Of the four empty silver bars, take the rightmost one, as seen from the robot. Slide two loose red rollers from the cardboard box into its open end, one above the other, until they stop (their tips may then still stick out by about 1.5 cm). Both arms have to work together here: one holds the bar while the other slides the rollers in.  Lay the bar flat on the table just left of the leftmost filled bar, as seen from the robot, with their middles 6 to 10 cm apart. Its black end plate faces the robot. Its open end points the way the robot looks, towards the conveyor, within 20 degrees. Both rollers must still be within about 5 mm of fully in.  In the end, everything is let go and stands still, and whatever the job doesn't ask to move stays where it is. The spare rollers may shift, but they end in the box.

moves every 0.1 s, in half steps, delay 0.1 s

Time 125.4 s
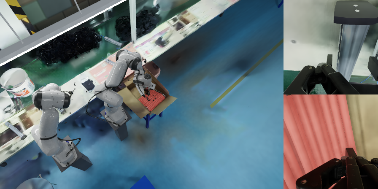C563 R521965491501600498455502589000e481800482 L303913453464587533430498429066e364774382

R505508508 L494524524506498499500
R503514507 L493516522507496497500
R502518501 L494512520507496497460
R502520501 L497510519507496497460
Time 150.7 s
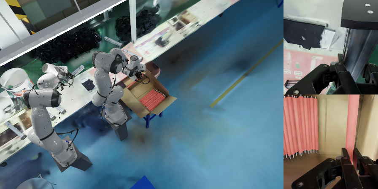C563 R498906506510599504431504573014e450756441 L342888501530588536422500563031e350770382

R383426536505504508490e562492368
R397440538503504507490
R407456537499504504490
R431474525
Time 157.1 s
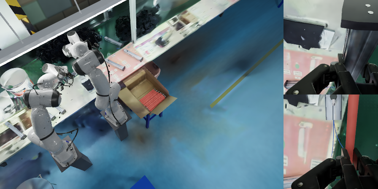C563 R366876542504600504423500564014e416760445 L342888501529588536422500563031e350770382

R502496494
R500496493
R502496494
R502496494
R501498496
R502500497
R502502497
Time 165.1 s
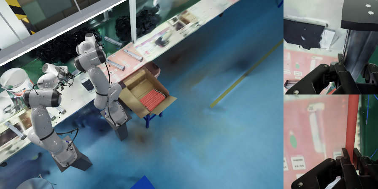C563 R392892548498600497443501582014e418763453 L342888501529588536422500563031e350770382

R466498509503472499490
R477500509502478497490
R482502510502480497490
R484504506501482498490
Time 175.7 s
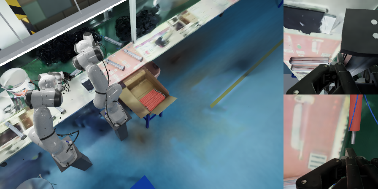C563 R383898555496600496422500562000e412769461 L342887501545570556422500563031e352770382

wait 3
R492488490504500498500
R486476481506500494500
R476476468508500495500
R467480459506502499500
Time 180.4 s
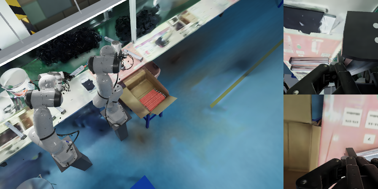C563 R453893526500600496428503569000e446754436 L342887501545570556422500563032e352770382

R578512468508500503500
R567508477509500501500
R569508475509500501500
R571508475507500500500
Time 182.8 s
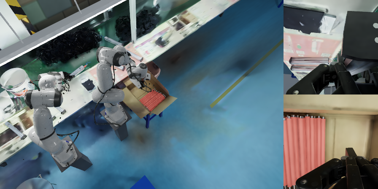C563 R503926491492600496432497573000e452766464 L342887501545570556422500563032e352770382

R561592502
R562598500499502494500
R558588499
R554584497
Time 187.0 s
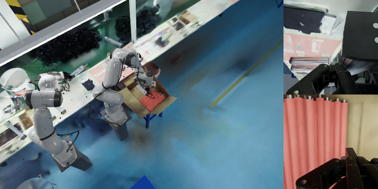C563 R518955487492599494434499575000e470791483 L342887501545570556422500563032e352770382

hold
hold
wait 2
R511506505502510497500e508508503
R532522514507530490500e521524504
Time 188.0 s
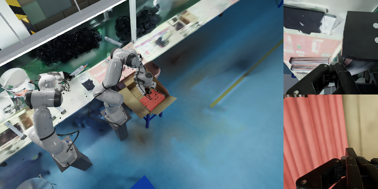C563 R521956489498600499449500586000e472792483 L342887501545570556422500563032e352770382

R520530506499510497500
R515524507501506498500
R512522508
R510522507
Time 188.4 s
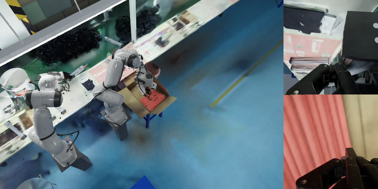C563 R523957489499600500454500589000e474794483 L342887501545570556422500563032e352770382

R509520504
R509516501
R506510499
R503502499
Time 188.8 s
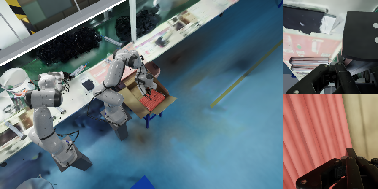C563 R524960490500600500455500589000e475796484 L342887501545570556422500563032e352770382

R499498502
R499496502
R497494501
R497494501
R498494499
R498494499
R498496499
R498496499
R498496499
R498496499
R498496499
R498496499
R498496499
R497496498
R497498498
R497498498
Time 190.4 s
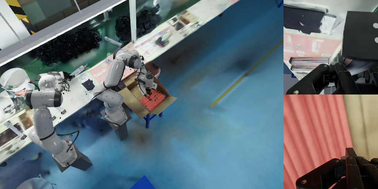C563 R525960490500600500455500589000e476797484 L342887501545570556422500563032e352770382

R498512499
R498528499
R500538500
R503546499
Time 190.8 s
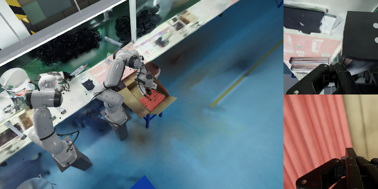C563 R524960490500600501455499589000e476797484 L342887501545570556422500563032e352770382

R507544500
R512536503
R514530504
R513524506
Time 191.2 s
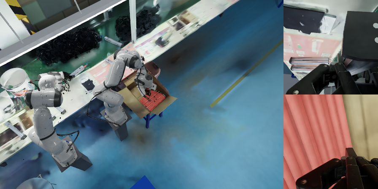C563 R523963489499600500455499589000e477799484 L342887501545570556422500563032e352770382

R513528506
R511534505
R511536502
R509534501
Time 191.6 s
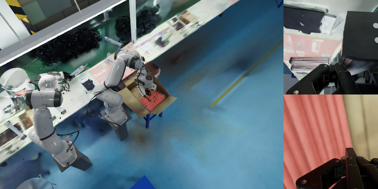C563 R523964490499600501455499589000e477800484 L342887501545570556422500563032e352770382

R509528501
R509522504
R509518504
R507514504
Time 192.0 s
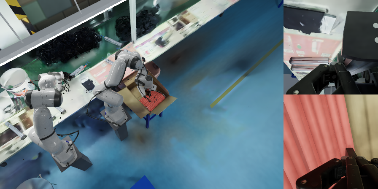C563 R523967490499600500455499589000e478802485 L342887501545570556422500563032e352770382

R506514506
R503514507
R498512511
R494510513
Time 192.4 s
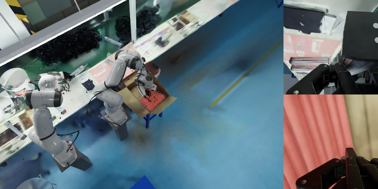C563 R523967490499600501455499589000e479803485 L342887501545570556422500563032e352770382

R492510516
R488508518
R485508523
R481508526
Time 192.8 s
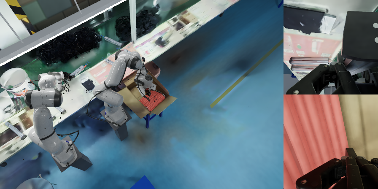C563 R522968492499600501454498589000e478803485 L342887501545570556422500563032e352770382

R477506528497504498500
R476506530497504498500
R481488521497504498500
R489470514497504498500
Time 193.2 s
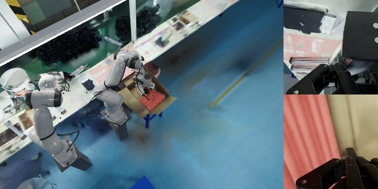C563 R519968496499600502454498589000e476803486 L342887501545570556422500563032e352770382

R510466507499492494500
R522466503500482493500
R528470497503474492500
R519478493501480496500
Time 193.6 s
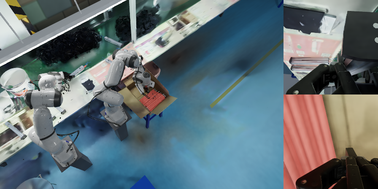C563 R520965499502600502450500587000e474802487 L342887501545570556422500563032e352770382

R516482494502482497528
R512484496504484498528
R512484500504482498525
R513484502504482498516
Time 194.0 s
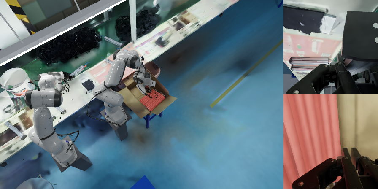C563 R524964498505600503442501581016e476801485 L342887501545570556422500563032e352770382

R517484504504482498506
R516484505505484496500
R510488507504490498500
R505490508503494499500
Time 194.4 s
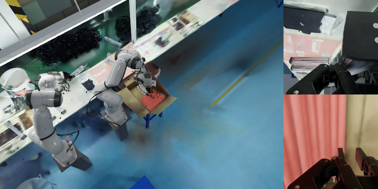C563 R526962497507600504435501576028e479800483 L342887501545570556422500563032e352770382

R503492507
R500492507
R500494507
R500494507
R498494506
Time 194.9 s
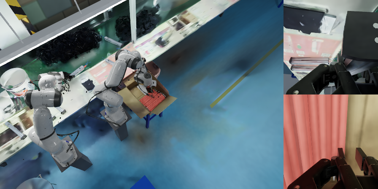C563 R527962498507600505434501575028e480800483 L342887501545570556422500563031e352770382

R499496504
hold
hold
hold
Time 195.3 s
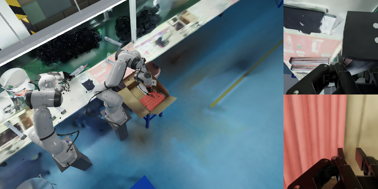C563 R527961499507600505434501575028e480799483 L342887501545570556422500563031e352770382

R497500498
R497500498
R497500498
R498500496
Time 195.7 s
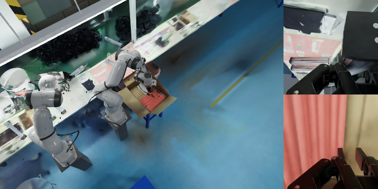C563 R527961499507600505433501574028e480799483 L342887501545570556422500563031e352770382

R496500495
R497500498
hold
hold
hold
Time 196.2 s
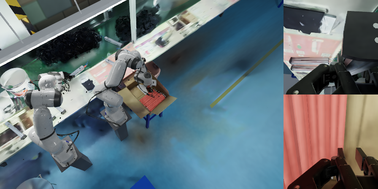C563 R526961498507600505433501574028e480799483 L342887501545570556422500563031e352770382

hold
R498502489501512503472
R495504478497522505472
R493508467496528507475
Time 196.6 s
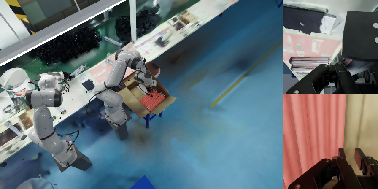C563 R526962498506600505436500577020e479799482 L342887501545570556422500563031e352770382

R492508464495530508485
R490508465493532507495
R489508466493532507500
R491506477492522505500
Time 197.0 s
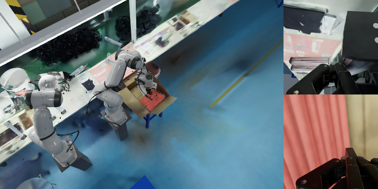C563 R525963492501600503449498586000e479799483 L342887501545570556422500563031e352770382

R493514488494512501500
R497520498496504499500
R499522502
R502522501
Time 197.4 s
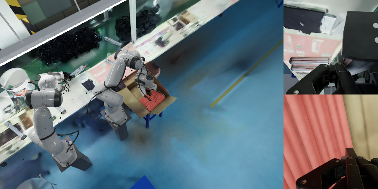C563 R524963490499600501456499590000e478799483 L342887501545570556422500563031e352770382

R504522501
R503526502
R505532503
R506530506
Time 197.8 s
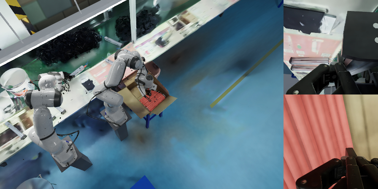C563 R524964489498600500456499590000e478800484 L342887501545570556422500563031e352770382

R507534507
R508534510
R508532510
R508528510
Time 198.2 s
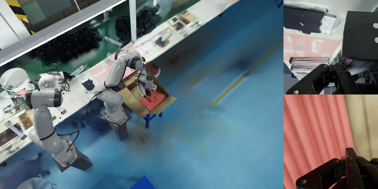C563 R523965489498600500455499590000e478801484 L342887501545570556422500563031e352770382

R509524508
R511522509
R511520509
R510520507
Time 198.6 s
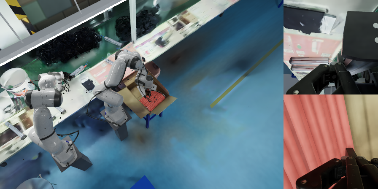C563 R523967490498600500455499590000e479802485 L342887501545570556422500563031e352770382

R508514503
R507508500
R504508501
R504508501
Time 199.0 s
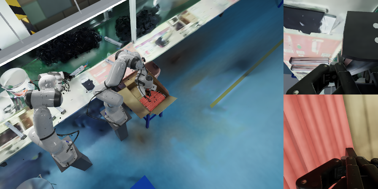C563 R524968490499600500456500590000e479803485 L342887501545570556422500563031e352770382

R504508501
R504508501
R502508504
R500508507
R495508511
R492508516
R487508520
R484508525
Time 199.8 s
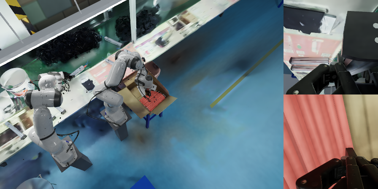C563 R523968490499600500456500590000e478803485 L342887501545570556422500563031e352770382

R484508525
R481508528
R481508526
R482508524
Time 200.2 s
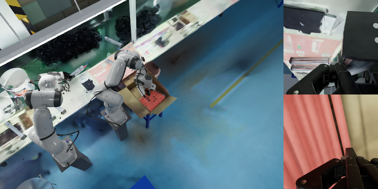C563 R522968492500600500455500589000e477804486 L342887501545570556422500563031e352770382

R487508520
R490508515
R492508512
R493508510
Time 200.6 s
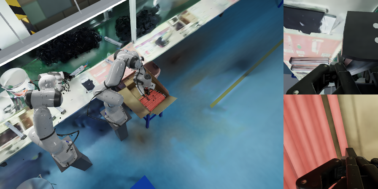C563 R521968494500600500455500589000e476804487 L342887501545570556422500563031e352770382

R493508510
R493508510
R493508510
R493508510
R493508510
R493498510
R493490510
R495480508
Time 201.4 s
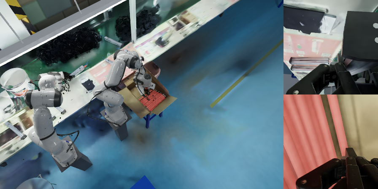C563 R521968494500600500455500589000e476804487 L342887501545570556422500563031e352770382

R496470507
R508466510502488497500
R517464511503478495500
R521466511504472493500
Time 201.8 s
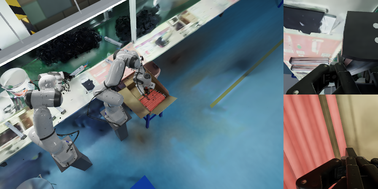C563 R521967496501600500454500589000e475803487 L342887501545570556422500563031e352770382

R516470508505478496500
R515474507505480496528
R516474505505480496528
R516474508506478494525
